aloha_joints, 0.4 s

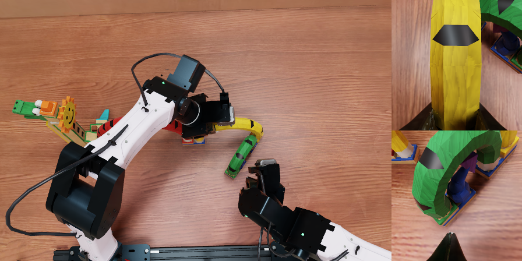R joints 59 48 16 -21 26 48, 177 -101 79, 66 23 -72, 12 -97 -21, 0. L joints -29 108 79 -45 26 57, 317 -11 111, 0 -50 -87, -100 -1 0, 28. Camera 19 24 908, 34 1 -94, -2 -100 -1
[-0.508, 1.886, 1.373, -0.788, 0.459, 0.988, 0.31, 1.024, 0.844, 0.276, -0.358, 0.450, 0.830, 0.00]

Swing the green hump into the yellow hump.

[-0.510, 1.901, 1.360, -0.783, 0.451, 0.988, 0.00, 1.005, 0.930, 0.254, -0.257, 0.481, 0.825, 0.00]
